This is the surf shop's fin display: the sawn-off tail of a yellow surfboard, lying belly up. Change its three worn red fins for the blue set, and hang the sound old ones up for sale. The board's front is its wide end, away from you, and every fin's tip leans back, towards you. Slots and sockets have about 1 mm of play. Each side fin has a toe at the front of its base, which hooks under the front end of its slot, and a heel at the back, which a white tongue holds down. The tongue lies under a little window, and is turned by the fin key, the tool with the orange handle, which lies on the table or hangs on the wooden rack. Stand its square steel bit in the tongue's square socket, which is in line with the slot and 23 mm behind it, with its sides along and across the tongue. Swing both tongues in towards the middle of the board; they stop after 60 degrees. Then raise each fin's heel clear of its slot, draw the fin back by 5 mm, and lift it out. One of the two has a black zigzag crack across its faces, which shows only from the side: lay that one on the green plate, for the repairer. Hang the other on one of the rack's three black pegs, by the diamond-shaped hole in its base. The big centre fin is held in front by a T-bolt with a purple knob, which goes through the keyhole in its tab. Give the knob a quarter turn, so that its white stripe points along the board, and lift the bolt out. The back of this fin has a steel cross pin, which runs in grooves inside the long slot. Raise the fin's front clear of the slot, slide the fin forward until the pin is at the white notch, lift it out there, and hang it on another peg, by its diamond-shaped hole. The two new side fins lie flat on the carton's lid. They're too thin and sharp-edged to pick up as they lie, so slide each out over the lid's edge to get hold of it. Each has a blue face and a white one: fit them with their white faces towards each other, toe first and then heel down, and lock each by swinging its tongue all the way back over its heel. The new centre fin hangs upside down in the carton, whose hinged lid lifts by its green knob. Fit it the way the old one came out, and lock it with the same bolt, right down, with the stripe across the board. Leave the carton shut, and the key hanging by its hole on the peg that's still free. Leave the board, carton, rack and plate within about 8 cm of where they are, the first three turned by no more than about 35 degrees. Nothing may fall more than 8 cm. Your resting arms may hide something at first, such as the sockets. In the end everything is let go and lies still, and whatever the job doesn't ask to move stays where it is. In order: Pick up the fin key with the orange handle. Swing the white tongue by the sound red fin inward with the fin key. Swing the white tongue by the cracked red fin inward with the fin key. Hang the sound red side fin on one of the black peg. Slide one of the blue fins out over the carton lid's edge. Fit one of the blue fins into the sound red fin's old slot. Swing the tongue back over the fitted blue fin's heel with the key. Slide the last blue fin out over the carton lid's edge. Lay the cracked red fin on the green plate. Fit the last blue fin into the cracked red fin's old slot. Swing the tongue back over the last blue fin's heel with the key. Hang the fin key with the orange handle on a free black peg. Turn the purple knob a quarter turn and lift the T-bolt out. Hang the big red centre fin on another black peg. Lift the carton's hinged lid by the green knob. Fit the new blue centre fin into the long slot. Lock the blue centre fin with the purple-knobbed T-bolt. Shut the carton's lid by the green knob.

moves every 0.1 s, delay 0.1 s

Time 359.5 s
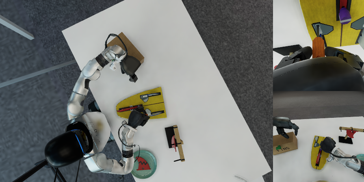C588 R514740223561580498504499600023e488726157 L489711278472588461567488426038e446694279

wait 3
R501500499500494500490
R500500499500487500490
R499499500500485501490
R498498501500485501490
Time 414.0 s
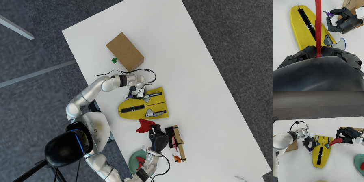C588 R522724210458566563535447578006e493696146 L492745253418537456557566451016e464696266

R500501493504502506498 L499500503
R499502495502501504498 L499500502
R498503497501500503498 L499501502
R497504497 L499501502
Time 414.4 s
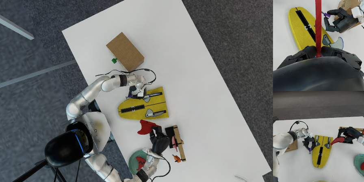C588 R523723209458562566538446575006e493696145 L492745253418537456557566451016e464696266

R498504497 L499500502
R497504498500500503498 L499500502
R497504498 L499500503
R497504498500500503498 L499500503
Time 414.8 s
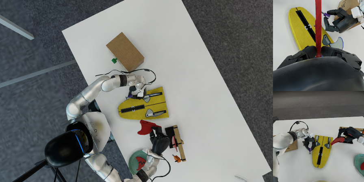C588 R523723208458562566538445575006e493696145 L492745253418537456556566450016e464696266

R497504498 L499500503
R497504498 L499500503
R497504498 L500500503
R497504498 L500500503
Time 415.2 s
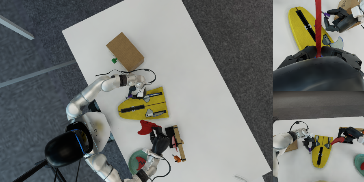C588 R523723208458562566538446575006e493696145 L492745253418537456557566450016e464696266

R497504498 L500501502
R497504498 L499501501
R497503499 L499501501
R497503499 L498501502
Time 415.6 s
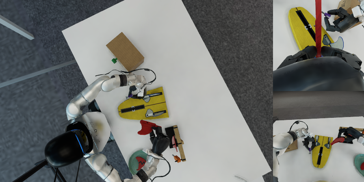C588 R523723208458562567539446575006e493696145 L492745254419537455557566451016e464696266

R497503499 L498501502
R498503499 L498501502
R498503499 L499501502
R498502499 L499501503
R498502499 L499501503
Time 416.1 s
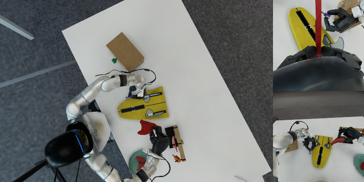C588 R523724208457561567539446575006e493696145 L492745253418537456557566450016e464696266

R498502499 L499501503
R498502499 L499501503
R498502499 L499501503
R499501499 L499501503
L499501502
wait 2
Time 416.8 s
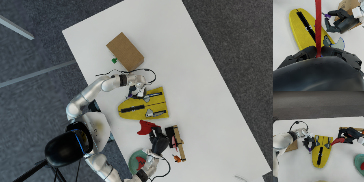C588 R523724208456561567539446575006e493696145 L492745254418537456557566451016e464696266

hold
R496499495504502507498 L501496498498506494490
R491496492509503513498 L503493495497511489490
R490495491512504518498 L505490491496516485490
R490494493513503518498 L506491489496517484490
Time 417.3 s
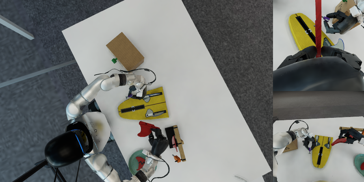C588 R521723206453552571547446570006e491697143 L492744253418542461558561446016e464695267

R493495493513503519498 L506492489496517484490
R494496493513503519498 L507492489495517484490
R495496494514503519498 L507492489495517484490
R496497494513503518498 L507492489495517483490
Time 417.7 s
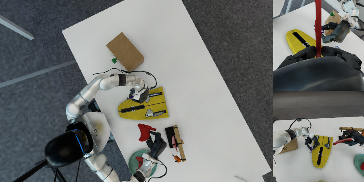C588 R519722203447529580562449560006e490699141 L494742250421556475556548432016e463693267

R497498495513503518498 L507493489495517483490
R497499496513503519498 L506494489495517483490
R498501497514503519498 L507495489495517483490
R499501497514503519499 L507496489495518483490
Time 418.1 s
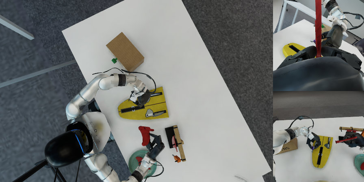C588 R518722201448505585575456549006e489701141 L496740247430570486549534420016e463692267

R501502498513503519499 L507497488495518483490
R502503497513503519499 L507498488495517484490
R503504499513503519499 L506499488495517484490
R503505499513503519499 L506500488495517484490
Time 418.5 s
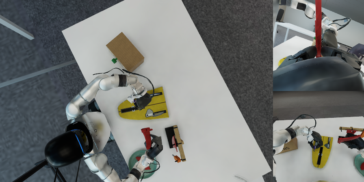C588 R519722200454480586586467539006e488705141 L499739244443582496538522410016e464692266

R505505500513502519499 L505501488495517484490
R506506500513502519499 L505502488495517484490
R508506501513502519499 L505503488495517484490
R509507501512503519499 L505504488495517485490
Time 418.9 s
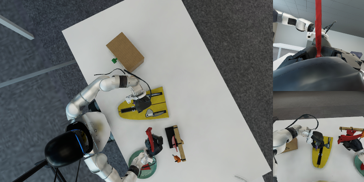C588 R522724200465457583594483530006e488709142 L501740241460592501523511403016e465693265

R509508502512503519499 L505505488495517485490
R510509502512503519499e494518503 L505505489495517484490
R511509504513502519499e493520504 L506506489495517484490
R513508504513502518499 L506506488495518484490
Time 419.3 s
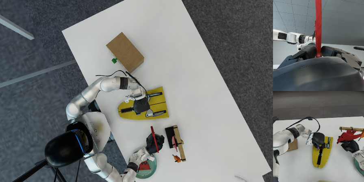C588 R525728200482439577597502524006e487714144 L502742238478597503505504400016e465694264

R515506505513502516499 L506508489495517484490
R513508504511502515499 L505508490496515486490
R510507504508501512499 L504506490496512489490
R509504503506500509499 L502503492497507494490
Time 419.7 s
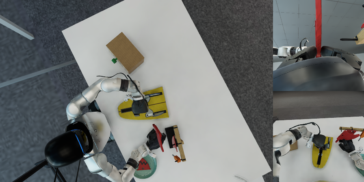C588 R530731201499426568596518521006e485720146 L504745236495600501487501401016e466696264

R508504504505500507499 L500501494498503497490
R506505504505500506499 L499499495
R505505504504500506499 L500499495
R505504503504500506499 L500498496
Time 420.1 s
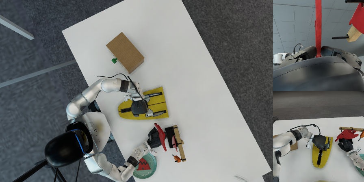C588 R533732202506423563595525521006e484723148 L505746235499600501483501401016e466696264

R505504504504500506499 L500498496
R503503503503500504499 L500498495
R501502503 L500498496
R499501502e496505501 L500498495
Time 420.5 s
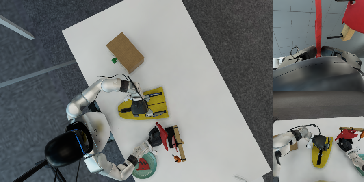C588 R535733202511421560593529521006e483725149 L505746235499600501483501401016e466696264

R498501503e496505501 L500498495
R497500504 L500498495
R496499505499497499499 L500498495
R496500505 L500498495
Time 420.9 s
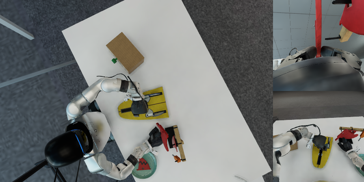C588 R536733201514420559593530520006e483726150 L505746235499600501483501401016e466696264

R495500505 L500498496
R496500505 L499499496
R496500504 L499499497
R496500504
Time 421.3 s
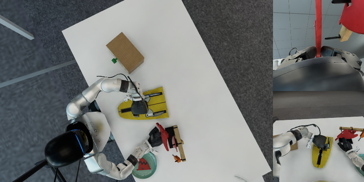C588 R536733202514420559593531520006e483726150 L505745234499600500483500401016e466696264

R496500504
R496500504
R496500504
R496500504
R496500505
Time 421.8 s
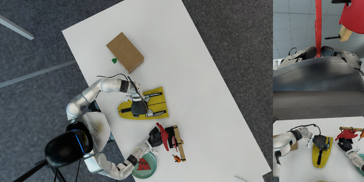C588 R536733202514420559593531520006e483726150 L505745234499600500483500401016e466696264

R496500504
R497500503
R498500503
R498500503
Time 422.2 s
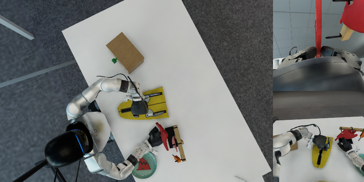C588 R535733202512421559593530521006e483726150 L505745234499600500483499401016e465697264

R498500503
R498500502
R498500502
R498499502
R498500502
R498500502
R498500502
R498500502
R498500502
R498500502
R501500503
R504501503
R505501502
R507499503
R508498504e500507510
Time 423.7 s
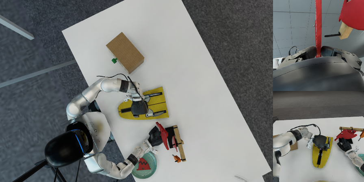C588 R536734203512421560593531522006e483727151 L504745234499600500483499401016e465697264

R506498504e497509509
R504497501
R503498498
hold
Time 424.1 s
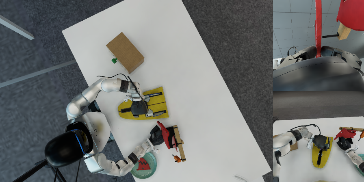C588 R537734204511420559593530522006e482729153 L504745234499600500483499401016e465697264

hold
hold
R502502500500500499499
R504502500
R505502500
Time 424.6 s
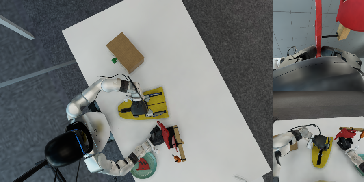C588 R538734204512421560593530522006e482729153 L504745234499600500483499401016e465697264

R506498502
R507497503500500498499e501505510
R508498503500501498499e500506510
R508497502500502499499
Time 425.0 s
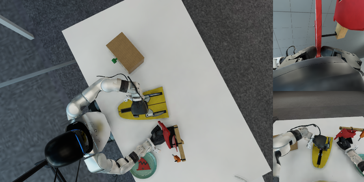C588 R539735204511420559593529522006e483730155 L504745234499600500483499401016e465697264

R508500500499503500499
R507499501
R505499501
R503499501
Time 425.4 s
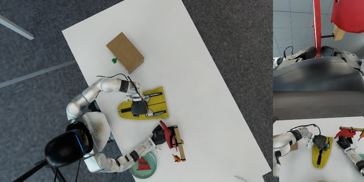C588 R541735204511420559594528520006e483731157 L504745234499600500483499401016e465697264

R503499501
R503499501
R503499501
R502499501
R502499501
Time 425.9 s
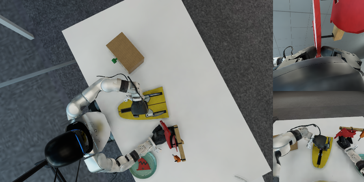C588 R541735204512420559594529520006e483731157 L504745234499600500483499401016e465697264

R502498501
R502499501
R502499501
R502499501
R502498501
R501498501
R500497501
R498496501
R496495501
R497496500
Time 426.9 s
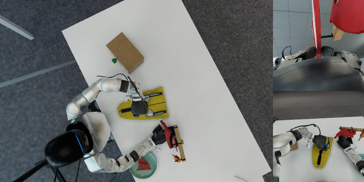C588 R541735205513421560594529519006e483731157 L504745234499600500483499401016e465697264

R498497500
R499498499
R499498499
R499498499
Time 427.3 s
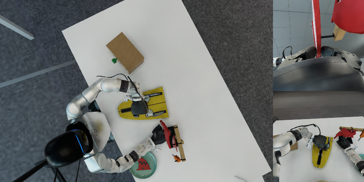C588 R541734205513421560594529519006e482731157 L505745234499600500483499401016e465697264

hold
hold
hold
hold
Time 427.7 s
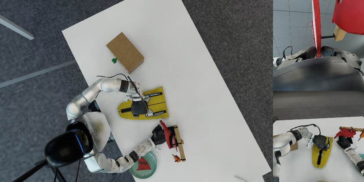C588 R540734205512421560594529519006e482731156 L505745234499600500483499401016e465697264

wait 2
R501499501
R502499502
R503499502
R504499502
R505499503
R505498504
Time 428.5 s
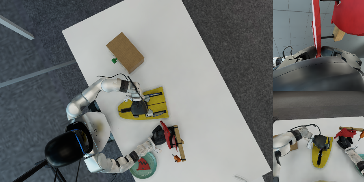C588 R541734204512421560594529519006e482731156 L505745234499600500483499401016e465697264

R505499504
R505499504
R504499504
R503499504
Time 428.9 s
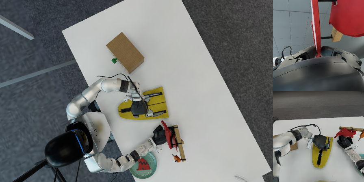C588 R542734204512421560594528519006e483730158 L505745234499600500483499401016e465697264

R502498504
R502498504
R502498504
R502498504
R502498504
R502498504
R501498504
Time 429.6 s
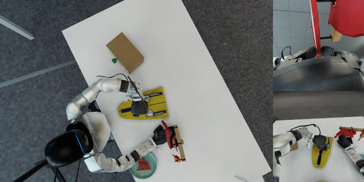C588 R542734205512421560594528519006e484730158 L505745234499600500483499401016e465697264

R501499503
R500499503
R500499502
R500499502
R500499502e498503503
R500499502e498503503
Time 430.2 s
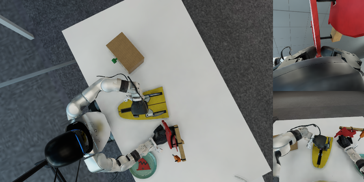C588 R543734205512420559594529519006e484730158 L505745234499600500483499401016e465697264

hold
hold
hold
hold
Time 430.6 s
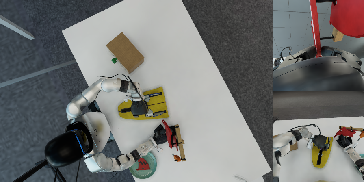C588 R543734206512421559594529520006e483731159 L505745234499600500483499401016e465697264

hold
hold
R498501500
R496501500
R496501502502501501499
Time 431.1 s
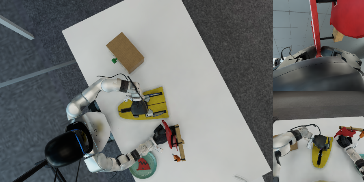C588 R543734205512420559594529520006e483731159 L505745234499600500483499401016e465697264

R496501503503501501499
R497501504507502503499
R497501504509503504499
R498501505512504506499
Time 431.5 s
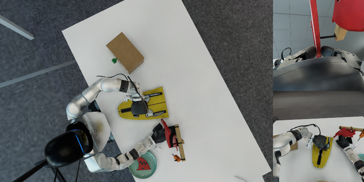C588 R541734207514418555594529519006e482732160 L505745234499600500483499401016e465697264

R499500504512504506499
R499500504512504506499
R498500504511504506499
R498501503507502504499
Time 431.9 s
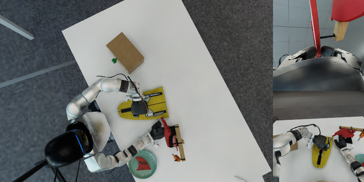C588 R541734208522412542593533519006e480735163 L505745234499600500483499401016e465697264

R499501502503501502499e495505506
Re496503504
R499502502
R499502502
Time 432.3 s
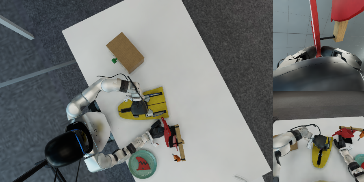C588 R541733208525411537592534518006e478736165 L505745234499600500483499401016e465697264

R498502502
R498502502
R498502502
R498501503
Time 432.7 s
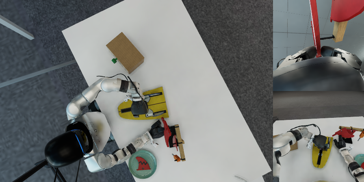C588 R541734208526411537592534518006e478736165 L505745234499600500483499401016e465697264

R498501503
R498501503
R498501503
R498501503
R498501503
R498501503
R498501502
R499502502
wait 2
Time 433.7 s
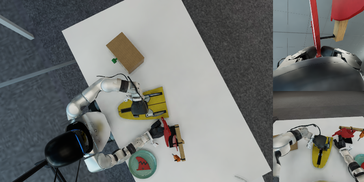C588 R541734208525411538592534518006e478736165 L505745234499600500483499401016e465697264

hold
hold
hold
hold
hold
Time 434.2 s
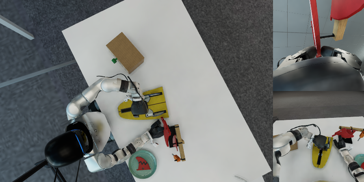C588 R541734209526411538592535519006e478736165 L505745234499600500483499401016e465697264

hold
R502499501
R503499501
R505500502
R505499502
R507499502
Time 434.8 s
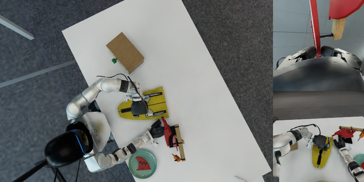C588 R541735209526411538592535519006e479736166 L505745234499600500483499401016e465697264

R507499501500502501499
R508500501500503501499
R508499501501504501499
R506499500501503501499
